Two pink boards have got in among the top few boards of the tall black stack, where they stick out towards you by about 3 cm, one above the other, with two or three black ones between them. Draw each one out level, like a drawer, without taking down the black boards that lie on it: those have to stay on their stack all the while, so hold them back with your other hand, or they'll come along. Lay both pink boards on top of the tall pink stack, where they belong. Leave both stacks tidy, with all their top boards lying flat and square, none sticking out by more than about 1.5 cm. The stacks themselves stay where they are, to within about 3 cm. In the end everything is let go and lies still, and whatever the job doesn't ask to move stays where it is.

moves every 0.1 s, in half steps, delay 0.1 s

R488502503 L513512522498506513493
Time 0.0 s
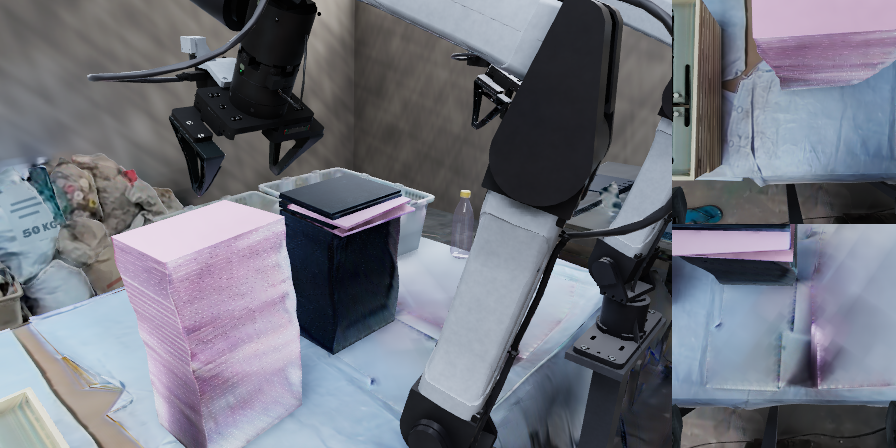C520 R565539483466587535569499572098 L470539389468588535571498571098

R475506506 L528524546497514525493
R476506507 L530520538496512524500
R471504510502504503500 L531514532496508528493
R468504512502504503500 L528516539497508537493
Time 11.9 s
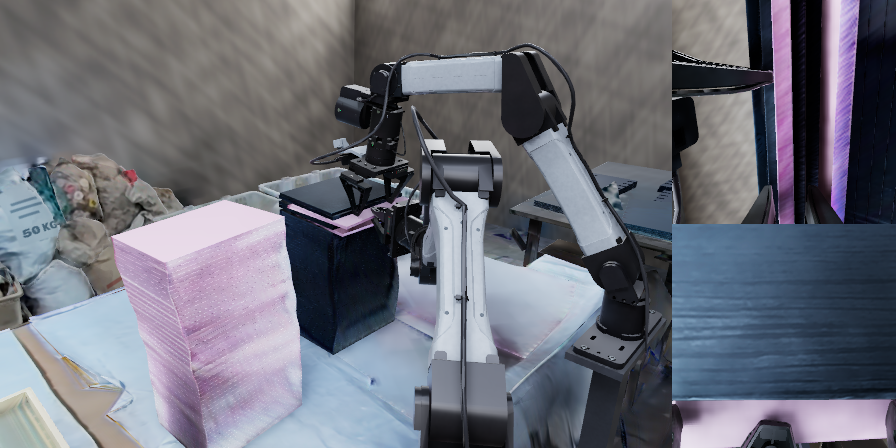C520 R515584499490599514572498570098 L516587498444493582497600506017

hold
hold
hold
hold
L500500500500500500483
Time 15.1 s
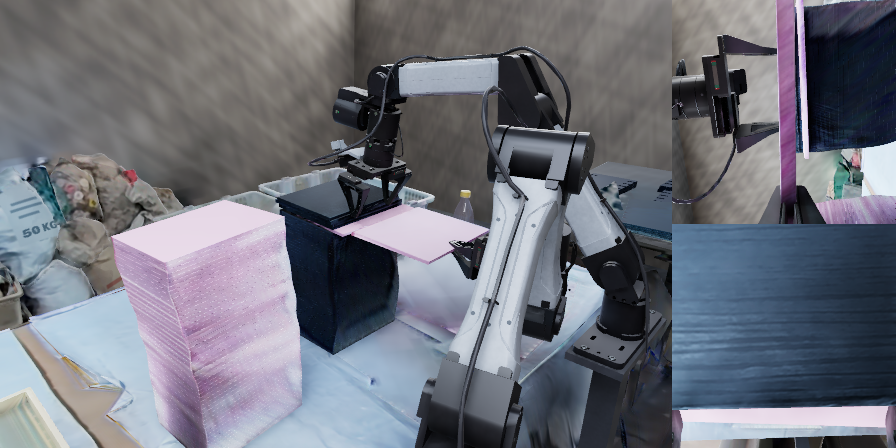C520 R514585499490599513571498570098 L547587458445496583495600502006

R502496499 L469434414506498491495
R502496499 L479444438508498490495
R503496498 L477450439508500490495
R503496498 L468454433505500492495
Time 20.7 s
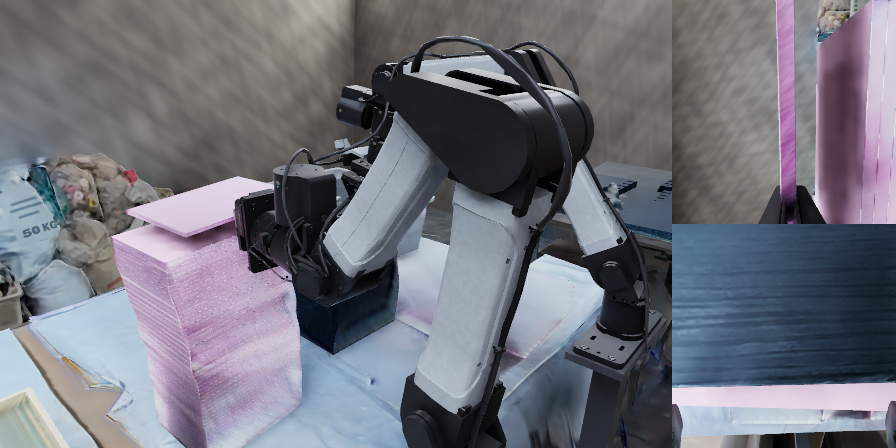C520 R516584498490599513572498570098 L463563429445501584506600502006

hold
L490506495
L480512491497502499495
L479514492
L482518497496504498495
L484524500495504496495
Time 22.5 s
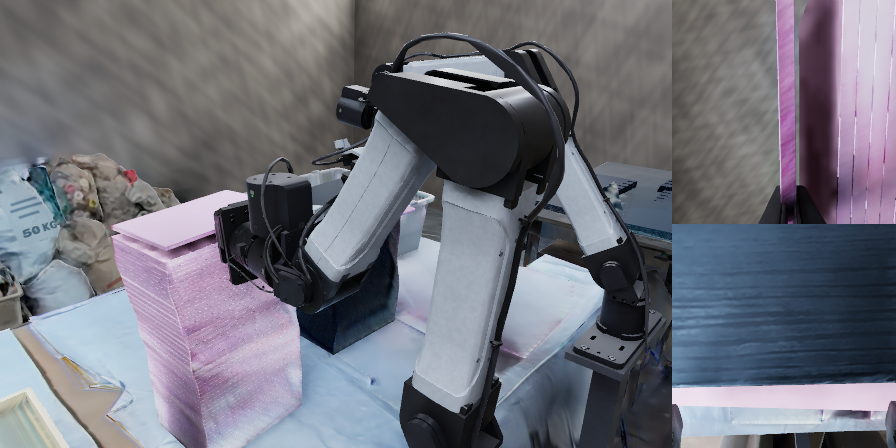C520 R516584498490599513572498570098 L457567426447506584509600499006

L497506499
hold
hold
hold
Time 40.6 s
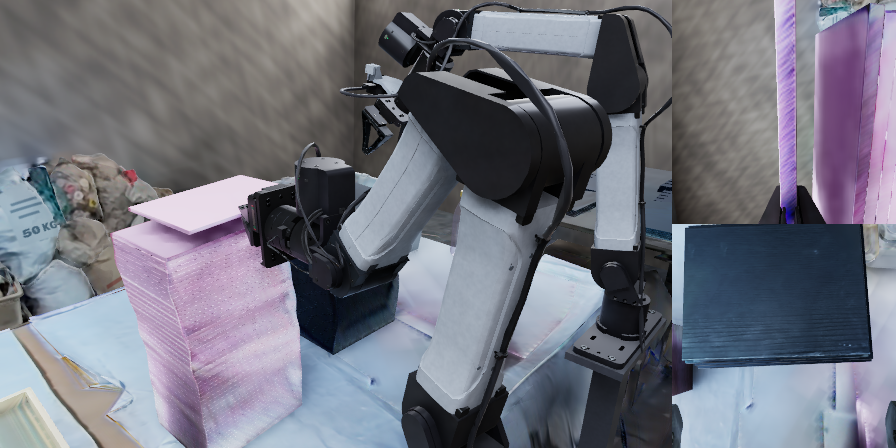C520 R519553495461582542572500569098 L464562429436502577505600502006

hold
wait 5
L486510497496502498495
L474514495
L475514497
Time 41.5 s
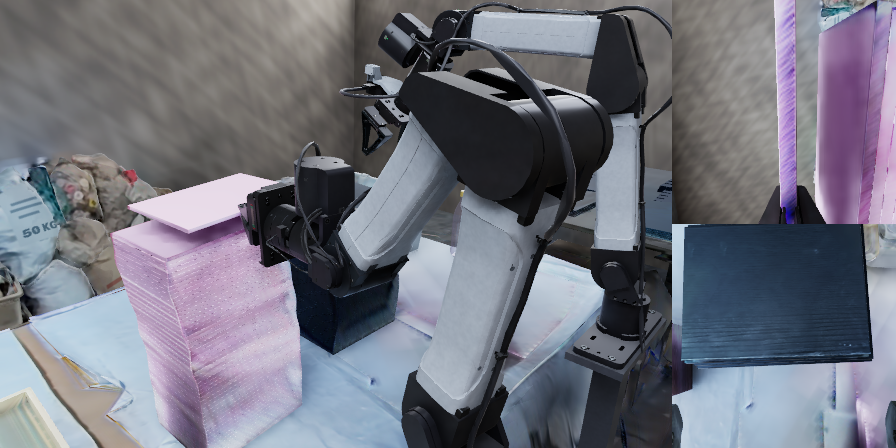C520 R519553495461582542572500569098 L464561428436501577504600502006

L476518503495504496495
L478522506494504494495
L477522505494504494495
L480524505494504494495
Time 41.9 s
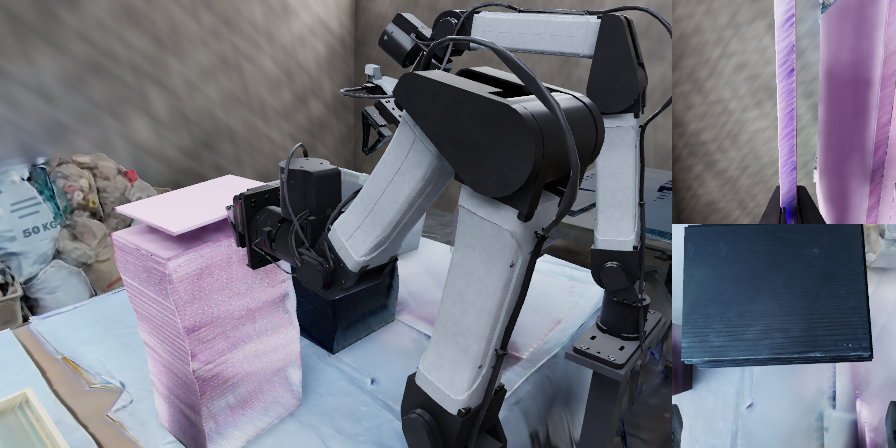C520 R519553495461582542572500569098 L460561427436501577505600502006

L484524505494504494495
L487528506493504492495
L487530506493504492495
L487536506492502491495
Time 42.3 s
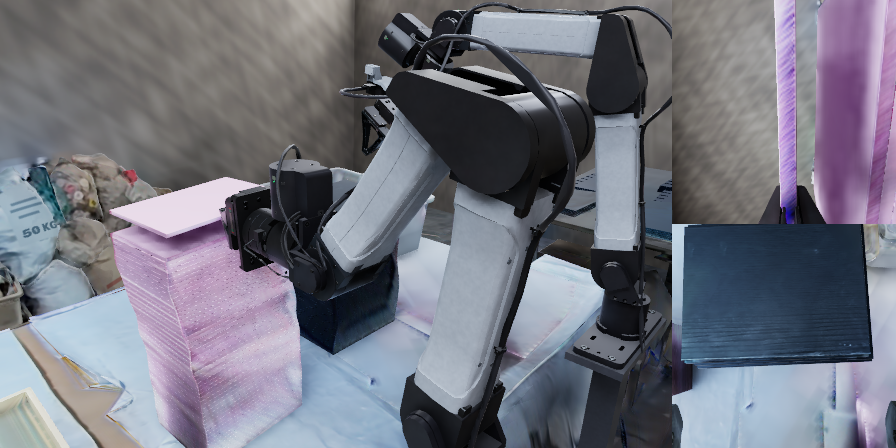C520 R519553495461582542572500569098 L458562427437502578505600502006

L490534506492502491495
L491528505493502492495
L493522504494500494495
L493520504495500496495
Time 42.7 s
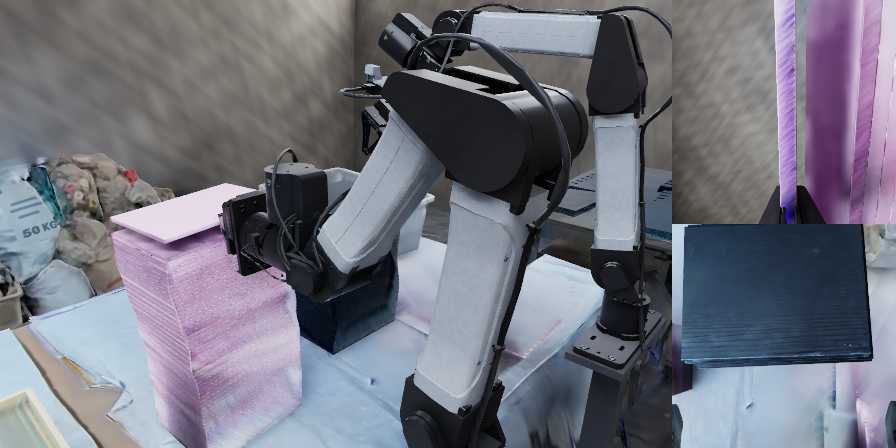C520 R519553495461582542572500569098 L457564427438505578507600500006

L493520504495500496495
L493520504495500496495
L495518503
L497510502
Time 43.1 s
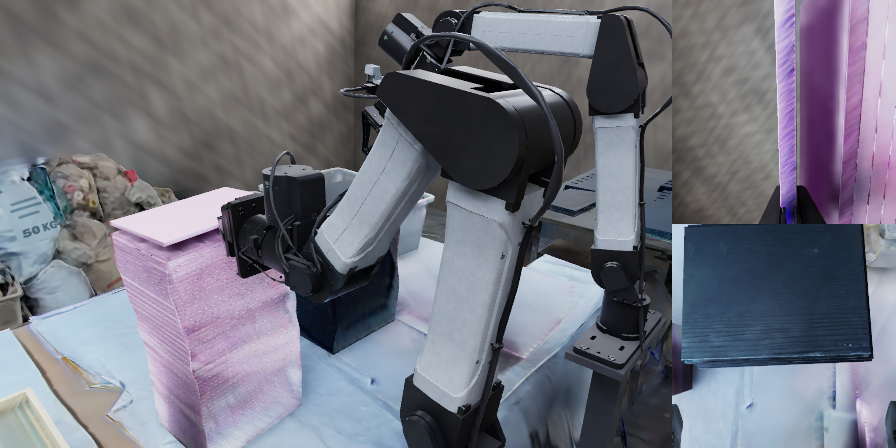C520 R519553495461582542572500569098 L457565427438506578508600499006

L498504501
hold
hold
L500502500500500500514
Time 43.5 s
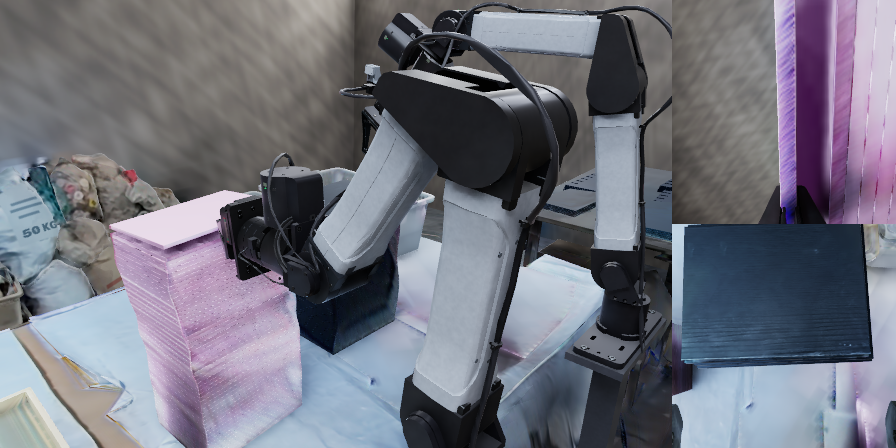C520 R519553495461582542572500569098 L457566427438507578509600498006

L500502500500500500506
hold
L502506499
L502506499
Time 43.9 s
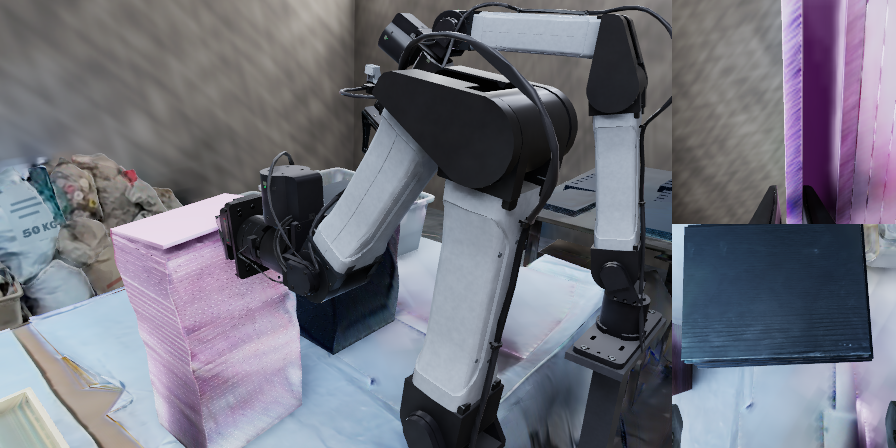C520 R519553495461582542572500569098 L456566427438506578509600499012

L502506499
L502506499
L502502499487500487506
L502498499476502475506
L504490495472502470500
L508490493472502470500
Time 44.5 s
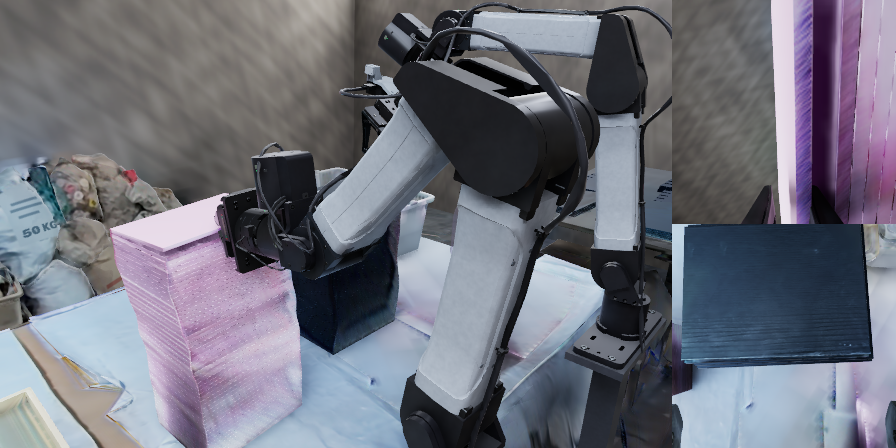C520 R519553495461582542572500569098 L456566428440521577519597488017

L513488490484502482500
L515486486495502491500
L523488479
L528488476
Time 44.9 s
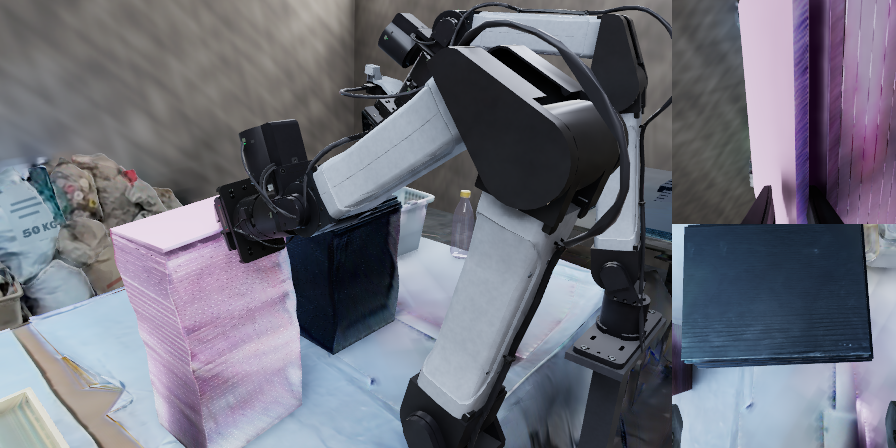C520 R519553495461582542572500569098 L457567426443536574529593477017

L535484469502500499509
L543492460501500497509
L544482461499500498525
L542474465498500497521
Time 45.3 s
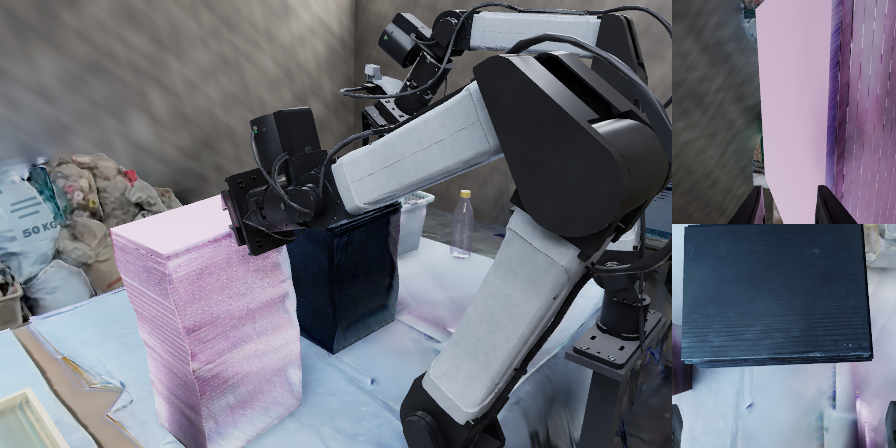C520 R519553495461582541572500569098 L462561422443534575529593479031

L530458477498500497532
L518436487500500500524
L507436496505500504511
L506456499506500506500
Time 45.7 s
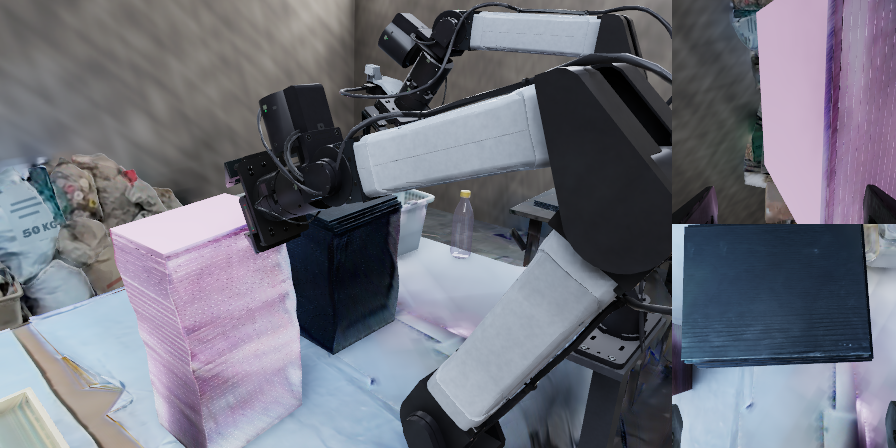C520 R519553495461582541572500569098 L465556418444538574531592476069

L508486498
L508496498
L508496498
L509496499
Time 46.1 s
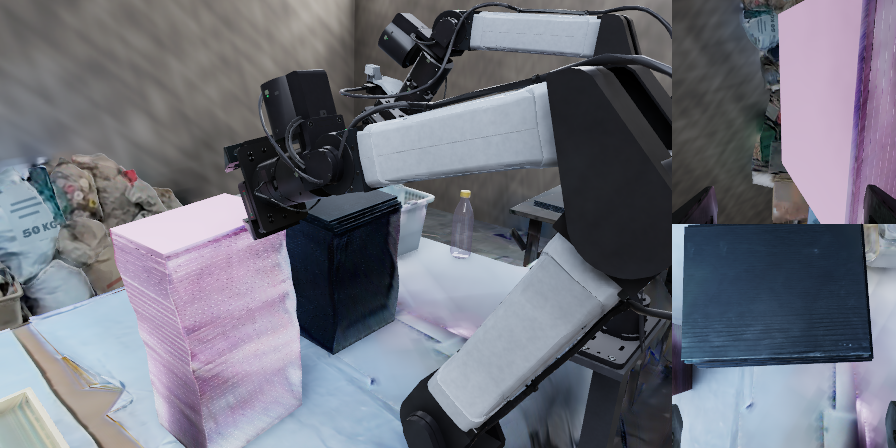C520 R519553495461582541572500569098 L465553418443536574530593478069

L506496499
L503496498
hold
hold
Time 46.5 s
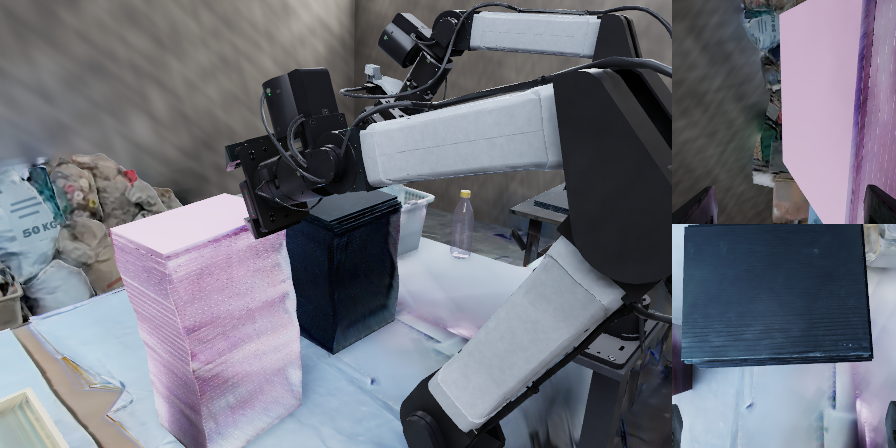C520 R519553495461582541572500569098 L466552417443536574530593478069

hold
hold
hold
hold
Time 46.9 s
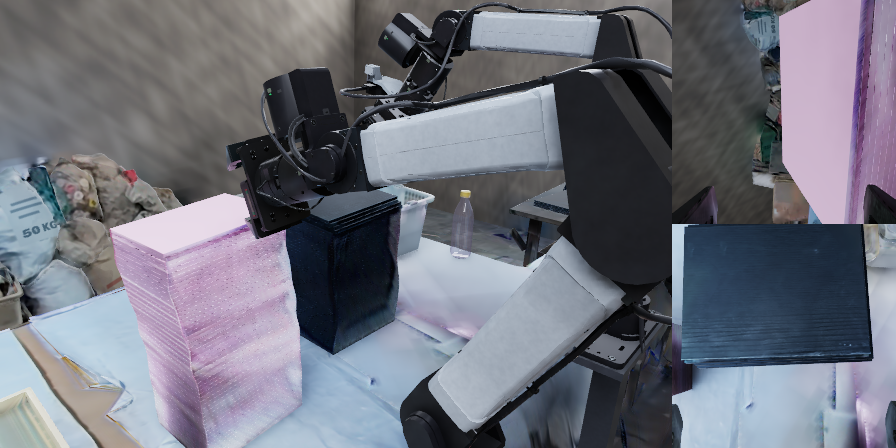C520 R519553495461582541572500569098 L466552417444536575530593478069

hold
hold
hold
hold
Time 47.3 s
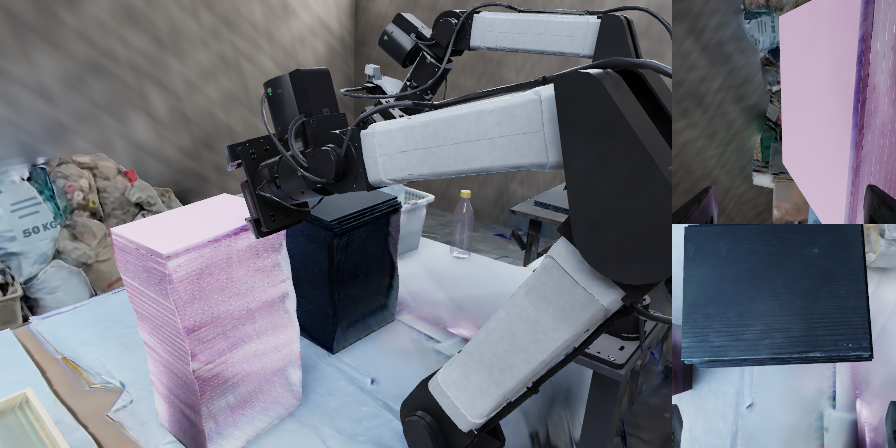C520 R519553495461582541572500569098 L466552417444536575530593478069

hold
hold
hold
hold
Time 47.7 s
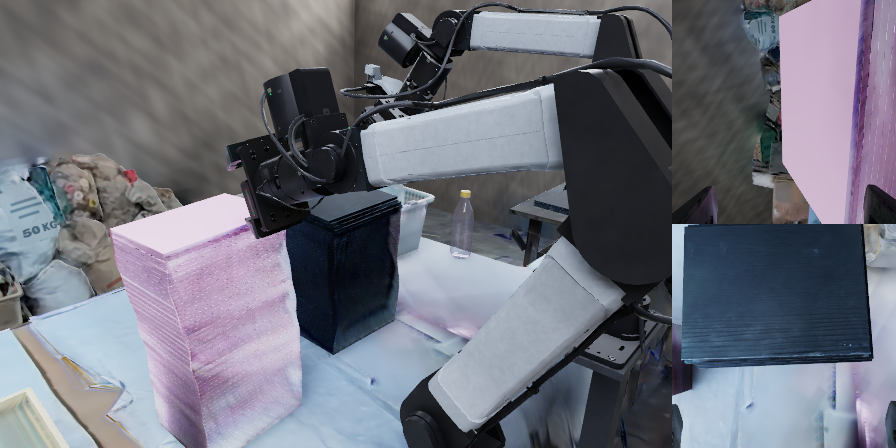C520 R519553495461582541572500569098 L466552417444536575530593478069

done
